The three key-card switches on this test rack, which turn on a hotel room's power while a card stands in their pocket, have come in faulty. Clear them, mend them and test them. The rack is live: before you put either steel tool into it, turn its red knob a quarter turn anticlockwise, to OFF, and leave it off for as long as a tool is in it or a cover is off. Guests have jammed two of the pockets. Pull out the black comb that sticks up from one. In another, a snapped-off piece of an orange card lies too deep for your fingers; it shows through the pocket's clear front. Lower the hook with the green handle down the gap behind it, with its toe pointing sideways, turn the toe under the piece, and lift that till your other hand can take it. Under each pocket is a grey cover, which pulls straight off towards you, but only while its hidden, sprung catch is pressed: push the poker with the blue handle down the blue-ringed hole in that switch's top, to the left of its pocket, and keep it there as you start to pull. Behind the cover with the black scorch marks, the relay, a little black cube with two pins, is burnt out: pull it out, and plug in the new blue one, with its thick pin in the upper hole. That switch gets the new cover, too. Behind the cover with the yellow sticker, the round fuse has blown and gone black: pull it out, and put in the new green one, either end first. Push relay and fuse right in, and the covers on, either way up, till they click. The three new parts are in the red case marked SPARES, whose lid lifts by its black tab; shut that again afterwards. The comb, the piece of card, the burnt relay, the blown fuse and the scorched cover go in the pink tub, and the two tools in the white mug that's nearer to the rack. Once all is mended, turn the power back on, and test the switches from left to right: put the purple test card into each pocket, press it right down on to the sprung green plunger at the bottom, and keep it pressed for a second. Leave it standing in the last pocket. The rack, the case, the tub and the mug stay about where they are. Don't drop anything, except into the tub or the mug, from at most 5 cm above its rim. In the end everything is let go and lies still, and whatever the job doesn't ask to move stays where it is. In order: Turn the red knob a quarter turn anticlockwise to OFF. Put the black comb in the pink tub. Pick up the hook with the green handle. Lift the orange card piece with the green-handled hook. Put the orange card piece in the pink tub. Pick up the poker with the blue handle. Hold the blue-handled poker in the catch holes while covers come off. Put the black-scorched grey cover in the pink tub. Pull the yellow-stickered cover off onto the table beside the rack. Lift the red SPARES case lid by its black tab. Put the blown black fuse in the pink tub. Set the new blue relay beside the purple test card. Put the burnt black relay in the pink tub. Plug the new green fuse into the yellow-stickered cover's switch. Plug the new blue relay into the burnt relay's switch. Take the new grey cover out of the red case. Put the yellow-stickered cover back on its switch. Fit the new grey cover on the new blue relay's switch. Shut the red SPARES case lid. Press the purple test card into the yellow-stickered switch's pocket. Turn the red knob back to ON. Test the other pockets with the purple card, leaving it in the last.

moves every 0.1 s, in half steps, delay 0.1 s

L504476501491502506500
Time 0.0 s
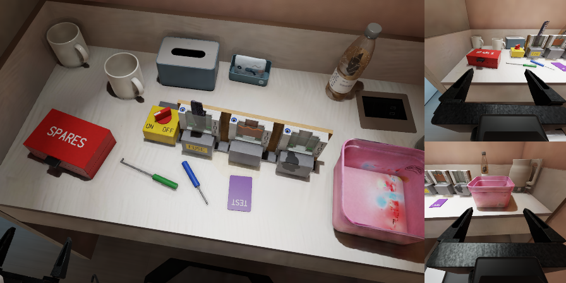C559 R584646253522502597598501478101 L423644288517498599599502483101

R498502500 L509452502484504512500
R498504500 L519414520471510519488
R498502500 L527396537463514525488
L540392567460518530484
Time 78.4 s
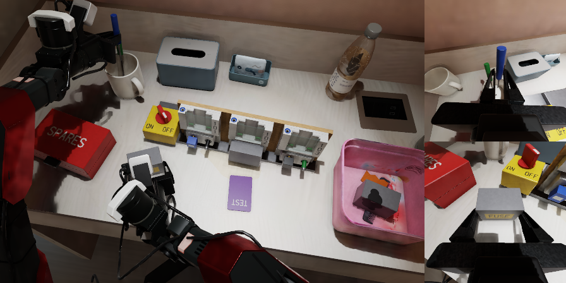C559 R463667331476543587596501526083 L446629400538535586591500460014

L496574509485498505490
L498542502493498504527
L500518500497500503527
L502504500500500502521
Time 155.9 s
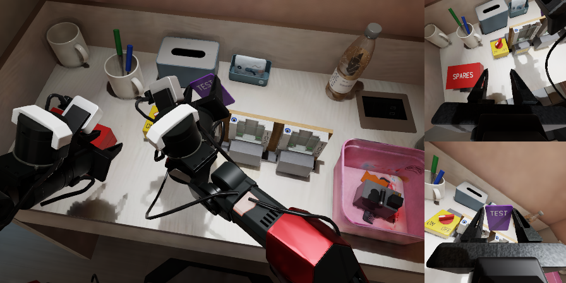C559 R497613350515508599590458490053 L455623325529562573587514453041

R489504496526520562490
R488506494525518558490
R491520496517510537490
R491536498508504517490
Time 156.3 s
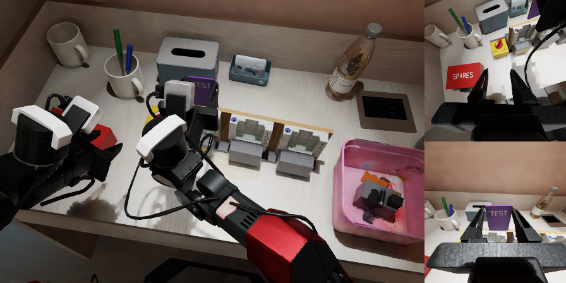C559 R496613349525499597597499475053 L455623325529562573587514453041

R498530500
R498518498
R498506498
hold
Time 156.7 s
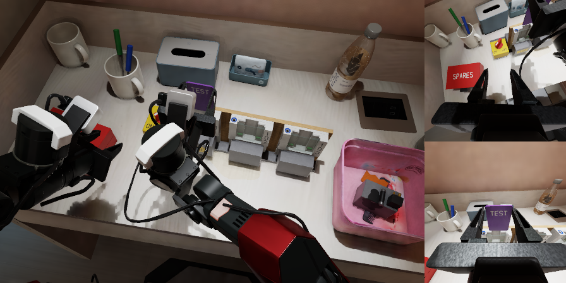C559 R496617349526500597597501474053 L455623325529562573587514453041

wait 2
R495506497498498502490
R493510497
R493512497498498500490
R496514499
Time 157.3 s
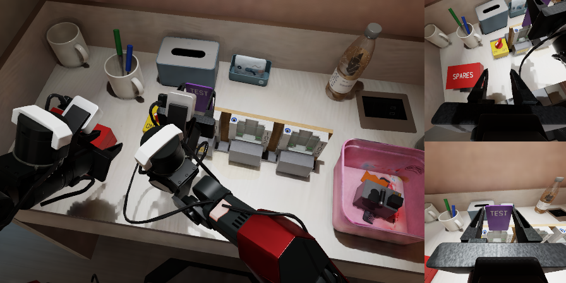C559 R495618349525500597597503475053 L455623325529562573587514453041

R498518500
R500516500
R500516500
R500516500
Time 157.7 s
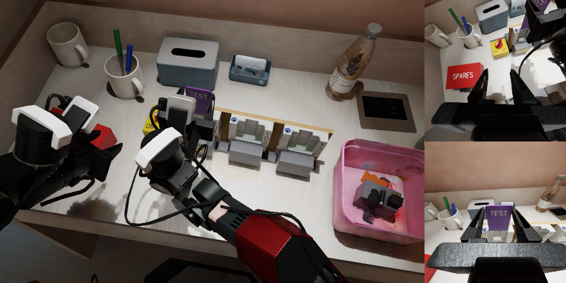C559 R495620349525500597597503475053 L455623325529562573587514453041

R500516500
R498522502
R498528502
R497530503
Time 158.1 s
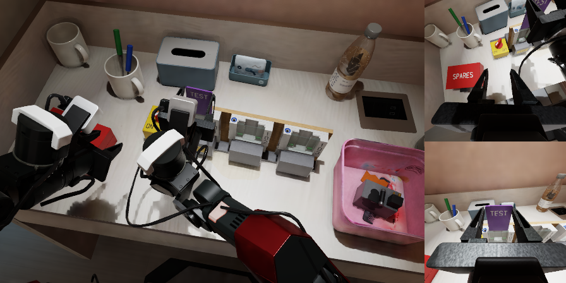C559 R495620349525499597597506475053 L455623325529562573587514453041

R497534503495498497490
R495540503493498495490
R495540503492500494490
R497524503
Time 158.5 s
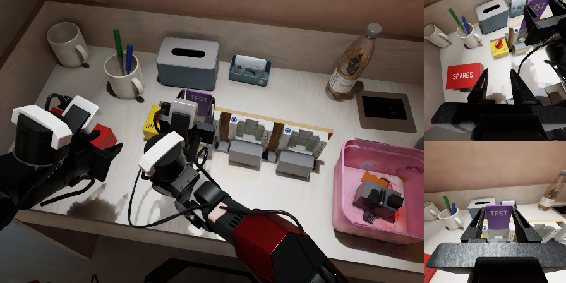C559 R495624349524500597597505476053 L455623325529562573587514453041

R498508500
hold
hold
hold
R500512500500500500505
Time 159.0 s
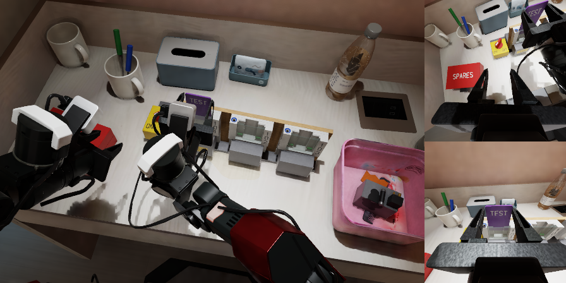C559 R494626349525501597597503475053 L455623325529562573587514453041

R498524500
R498532500
R500534500
R500524500
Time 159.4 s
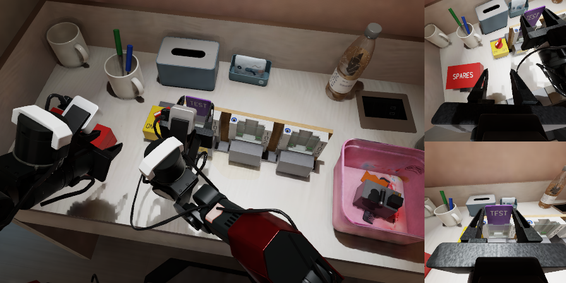C559 R495629350525501597597504475053 L455623325529562573587514453041

R498514500
R498508500500498498514
R498506500500500498509
R500506500500500500505
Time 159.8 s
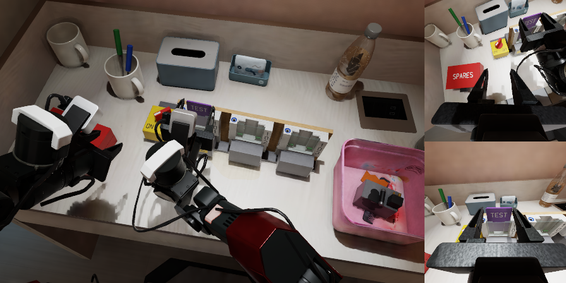C559 R495631350525501597597504475060 L455623325529562573587514453041

R498504500
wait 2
R501506506500500498500
R502510510499500496500
R503514512501500494500
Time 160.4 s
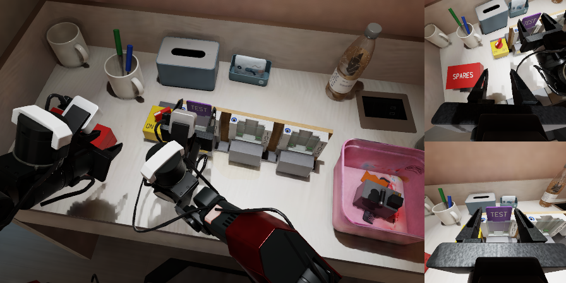C559 R494631350525501597597503475063 L455623325529562573587514453041

R505512511
R504510509
R506508507
R503504505
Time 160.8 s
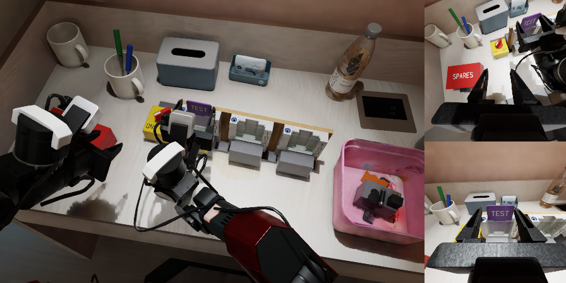C559 R494633351524500597597502476063 L455623325529562573587514453041

R503502503
R503502503
R503502503
R503502503
R503502503
R503502503
R503502503
R503502503
R503502503
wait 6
R500498500500502500495
R500498500500502500495
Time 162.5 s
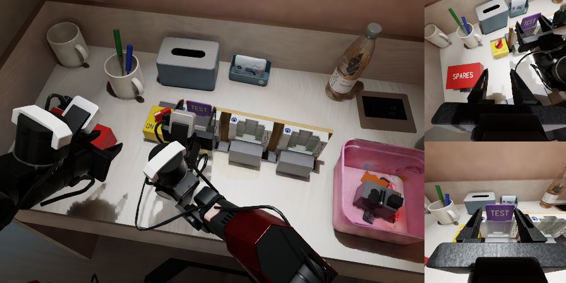C559 R494633351524500597597501476061 L455623325529562573587514453041

R500500500500500500490
R500502498500500500490
R500502498500500500490
R498502498500500498490
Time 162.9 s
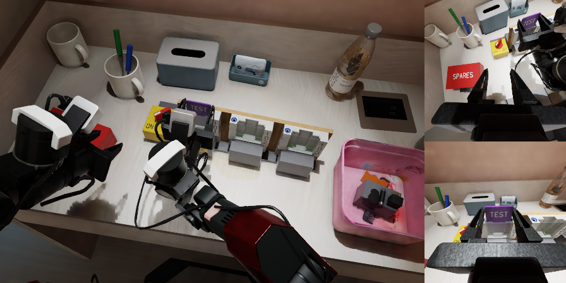C559 R495633351525499597597502475054 L455623325529562573587514453041

R500502498500500498495
R500504498500500500495
R498520498497500497495
R498534498495500495505
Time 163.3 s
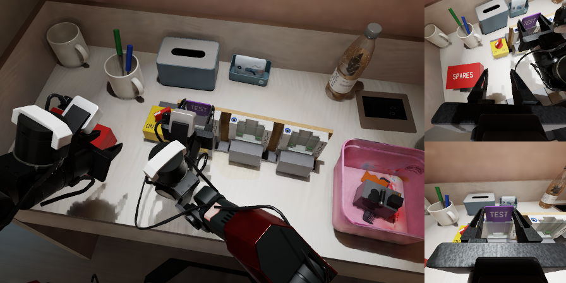C559 R495633351525499597597501475053 L455623325529562573587514453041

R498552498490500490500
R498564498484500485500
R498558498487500487500
R498554500487500487500
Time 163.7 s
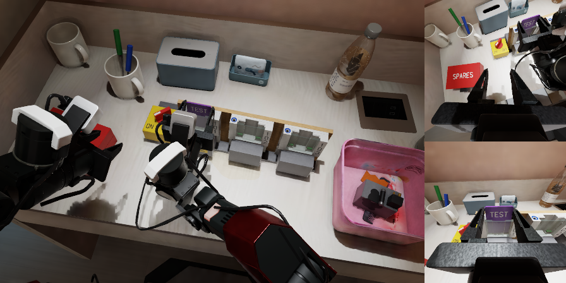C559 R495634351525499597597502475053 L455623325529562573587514453041

R498554500487500487500
R498554500487500487500
R498554500489500486500
R498554498489500486500
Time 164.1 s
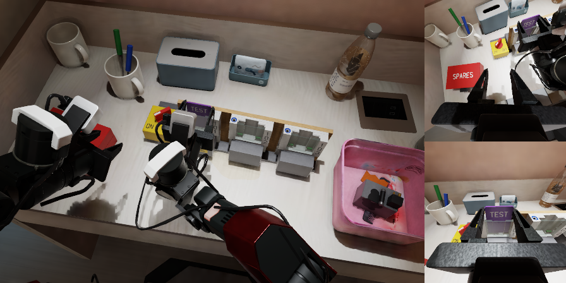C559 R495634351525500597597501475053 L455623325529562573587514453041

R498554498489500486500
R498554500487500489500
R498554500487500489500
R498554500489500486500
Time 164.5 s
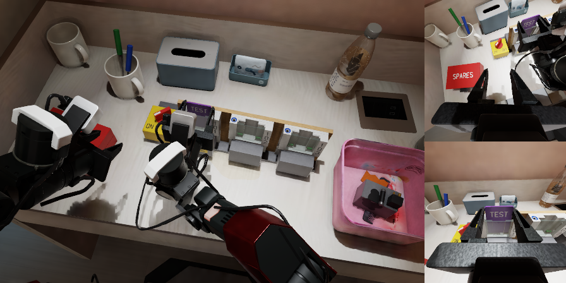C559 R495634351525500597597501475053 L455623325529562573587514453041

R498554500489500486500
R498554500489500488500
R498554500487500489500
R498554500487500489500
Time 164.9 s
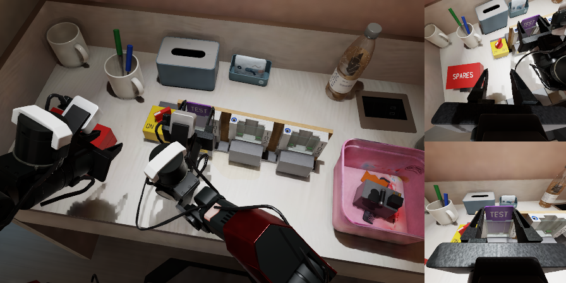C559 R495634351525499597597501475053 L455623325529562573587514453041

R498536498492500492500
R498516498497500495500
R500498498500500500500
R500482498503500503500
